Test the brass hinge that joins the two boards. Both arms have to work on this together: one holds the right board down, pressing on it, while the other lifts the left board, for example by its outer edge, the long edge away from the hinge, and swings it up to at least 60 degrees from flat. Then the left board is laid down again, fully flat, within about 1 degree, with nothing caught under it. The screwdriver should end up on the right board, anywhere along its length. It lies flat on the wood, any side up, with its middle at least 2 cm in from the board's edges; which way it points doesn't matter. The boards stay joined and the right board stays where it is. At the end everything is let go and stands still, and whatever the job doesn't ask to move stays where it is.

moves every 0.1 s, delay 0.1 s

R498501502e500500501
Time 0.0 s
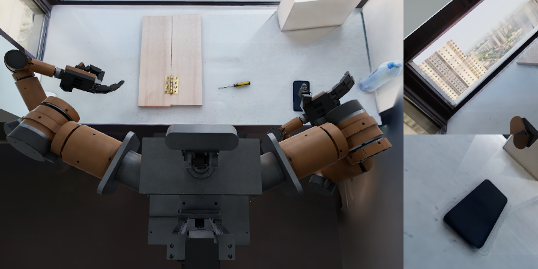C576 R643779376501563578400500501150e644771284 L375779402501536593600499499151e334763328

R494505507498499502500e498502505
R487509514496497504500e497503509
R480512521494495505500e496504515
R473515526492493506500e494504520
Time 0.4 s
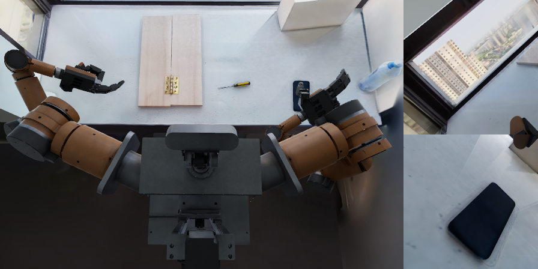C576 R639782380496566575400496498150e643772287 L375779402501536593600499499151e334763328

R464516530491491507500e491505524
R456517533490490507500e489505528
R447517535490487507500e487504532
R438515536489484507500e487502534
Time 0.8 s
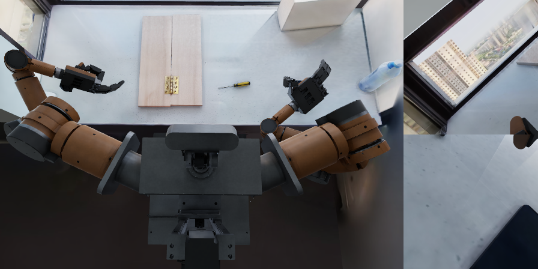C576 R622791394479576562402484485150e639774298 L375779402501536593600499499151e334763328

R431512533487483506500e485500537
R424509529488481505500e483498540
R418506525488478504500e483495540
R415503519488476502500e482492541
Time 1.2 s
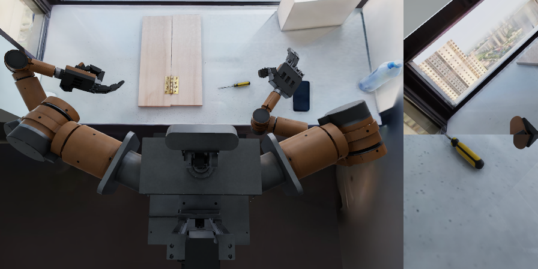C576 R590797408458583535412471463150e632773314 L375779402501536593600499499151e334763328

R414499512490475500500e482489541
R416497504490474498500e481486541
R420495497491474497500e481483540
R425494491493474495500e481480538
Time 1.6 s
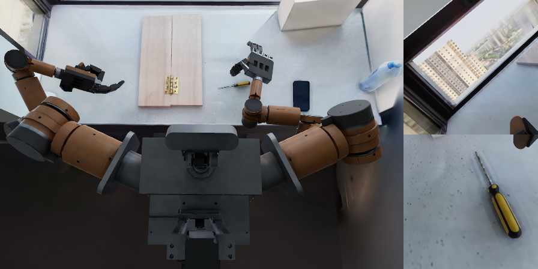C576 R552798412452587501431463438150e624768332 L375779402501536593600499499151e334763328

R432494485493474493500e482477537
R441494482494474492500e483475534
R449495480495476492500e484474531
R458497479496478491500e484473529
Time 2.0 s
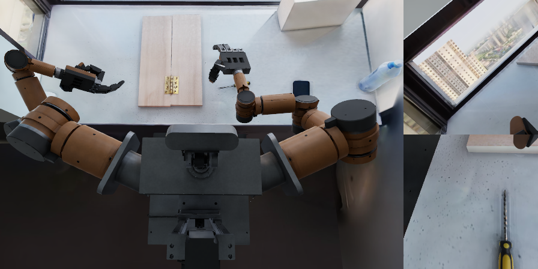C576 R523797404467591473457461419150e617758348 L375779402501536593600499499151e334763328

R467498480497479490500e486472526
R474499481497481491500e487473523
R480499483497483491500e489473520
R487500486498485491500e490475517
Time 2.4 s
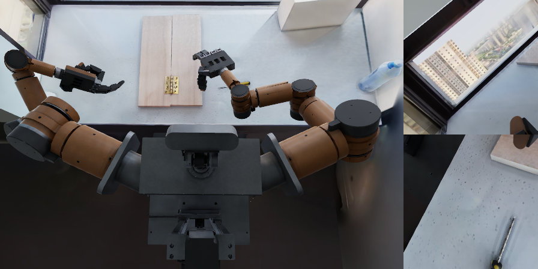C576 R510797395492592461478460411150e611746359 L375779402501536593600499499151e334763328

R491500489499487493500e492477514
R494500491499489494500e493479512
R497500493499492494500e494482509
R498500495499494495500e495486507
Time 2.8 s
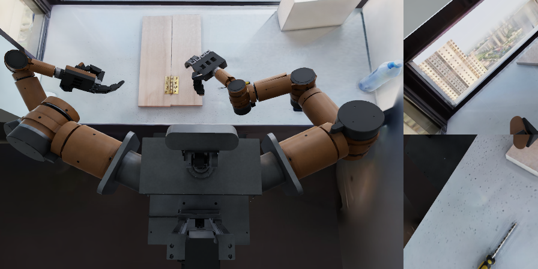C576 R506798390510590458490459409150e607736365 L375779402501536593600499499151e334763328

R499499496499495497500e497490505
Re499494503
Re499498501
hold
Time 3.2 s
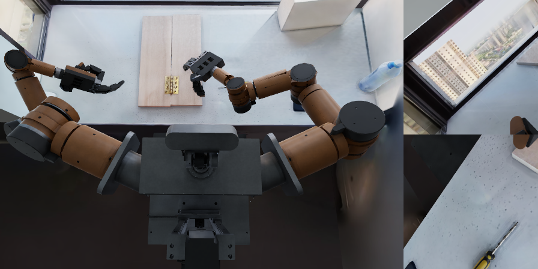C576 R506797389516589458494458409150e606732366 L375779402501536593600499499151e334763328

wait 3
L502500501e501500501
L507499504501502500500e502500504
L514498508503505499500e504499508
L521498511503506499500e506499512
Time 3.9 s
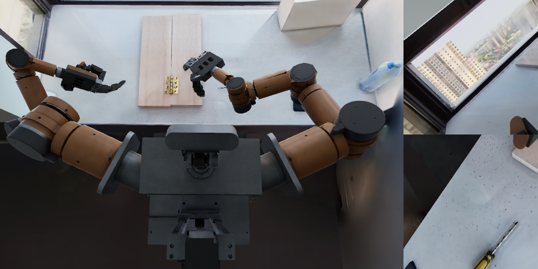C576 R506797389516589458494458409150e606732367 L378778404505534594600499495151e335762330

L527497513504508499500e508498516
L532495515506510498500e509496519
L537494516506511499500e510495522
L541493516507513500500e511492525
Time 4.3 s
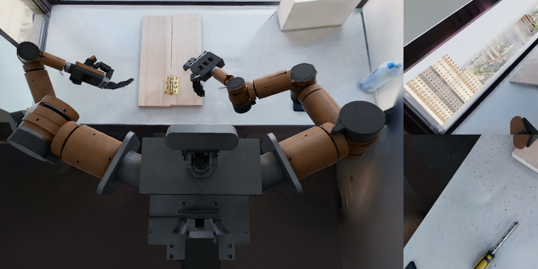C576 R506797389516589458494458409150e606732367 L393777410520526595598498480151e339761338

L544491516508515500500e512490527
L546491514509515501500e512488527
L547490512510516502500e512486527
L546490509511518502500e512483528
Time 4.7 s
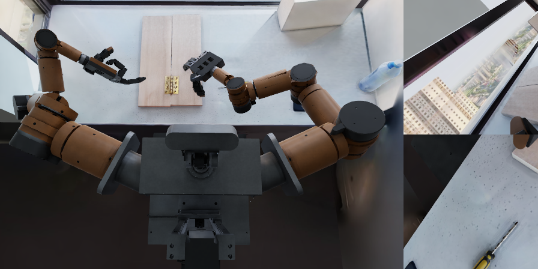C576 R506797389516589458494458409150e606732367 L413773416542513590590504457151e344755349

L544491506512518503500e511481527
L540492504512517505500e510478526
L536493502513518506500e509475525
L531495501513518507500e508473524
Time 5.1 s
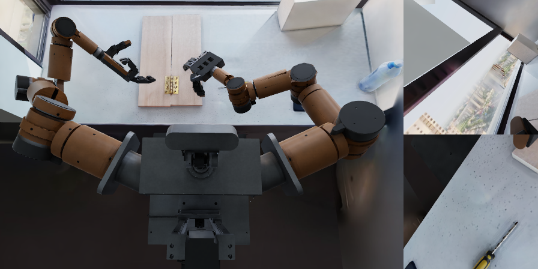C576 R506797389516589458494458409150e606732367 L429770418563501578576518438151e348748359

L525498500513518508500e507472522
L519499500513518509500e506471520
L512501501513516510500e504470518
L505502502513516510500e502471515
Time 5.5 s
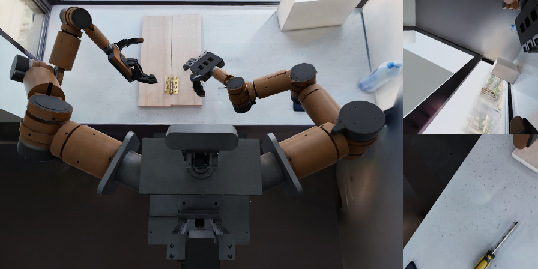C576 R506797389516589458494458409150e606732367 L440770417584497554550543425151e351734369

L499503502512516510500e502471513
L495503504511514510500e500471510
L491503506510512510500e499473508
L487503506509511510500e499475506
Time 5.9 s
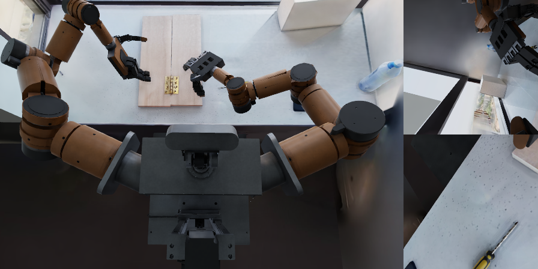C576 R506797389516589458494458409150e606732367 L438772419594503533524562425151e352722374

L485503506508510509500e498477505
L485502507507509508500e498480503
L485501507506507507500e498483502
L487501506505505506500e498487501
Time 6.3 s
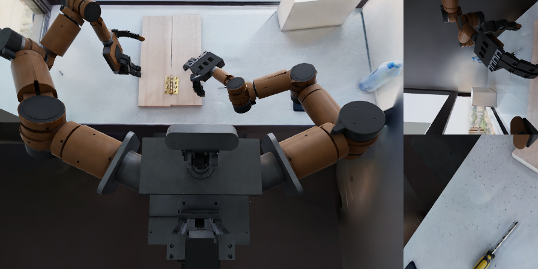C576 R506797389516589458494458409150e606732367 L432773421597511521507571430151e351714376

L490501504503504504500e499491501
L495500502502502502500e499495500
L498500501e500498500
hold
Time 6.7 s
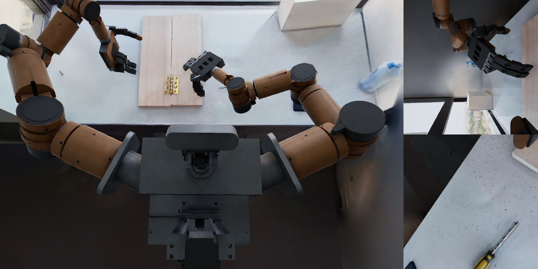C576 R506797389516589458494458409150e606732366 L429774422597516517499575433151e350710376

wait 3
R500502500 L501501501
R500504500 L502503501499499500500
R500505500e500515491 L502504500
R500504500e500520488 L502504500
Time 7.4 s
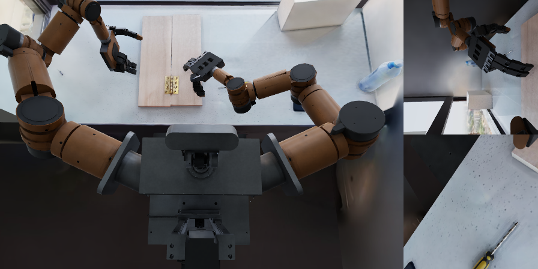C576 R506798389516590458494459409150e606733366 L429774423597516517500574433151e351711376

R499505498 L502504500e504512500
R499504499 L502504500e504513500
R500504500 L502504500
R500504500e500515489 L502504500
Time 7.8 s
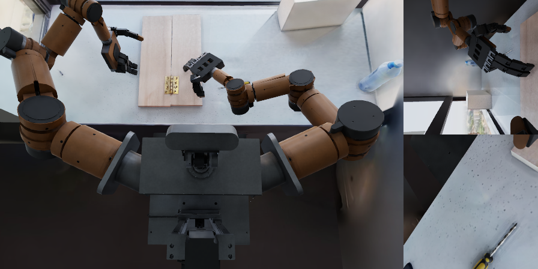C576 R506800389516589458494458409150e606739362 L430776423597516517500574433151e352714376

R501504500e500517488 L501504500
R500505497 L500504499
R501504498 L500504499
R501504498 L500504500e502509499
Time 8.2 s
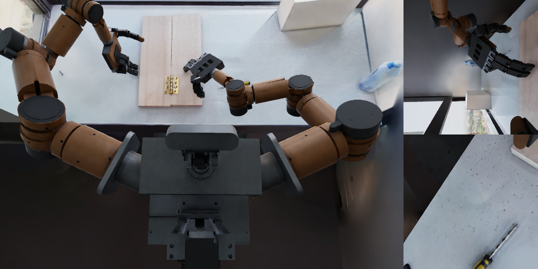C576 R506802388516589458494459409150e606743360 L430778423597516517500574433151e352715376

R501505498e501509493 L500504500e502510499
R502505498e501510492 L500505500
R501503498 L500503500
R501502499 L500502500
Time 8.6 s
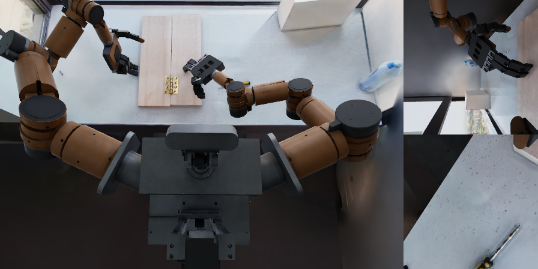C576 R506803388516589458494459409150e607745358 L430779423597516517500574433151e353718375

R501503499 L500503500
R501503499 L500503499
R501503499 L500502499
R501503499e500506495 L500502500
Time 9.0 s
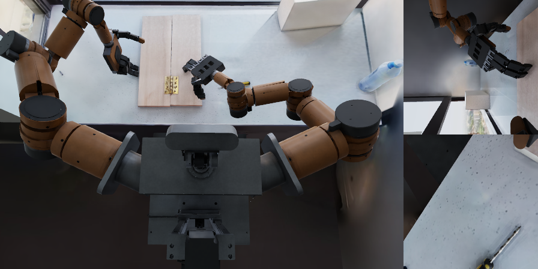C576 R507804387515590458494459409150e607746357 L430780423597516517500574433151e353718375

R502503499e500507494 L500502500
R501503498 L500502500
R501502499 L500502500
R501502499 L500502500
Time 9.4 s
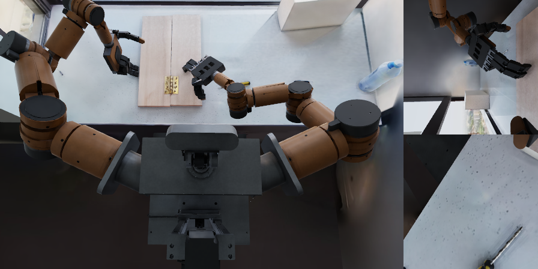C576 R507805387515589458494459409150e607748356 L430781423597516517500574433151e353718375

R501503499 L500502500
R501503499 L500503500
R501503498 L500503500
R500500500 L500500500
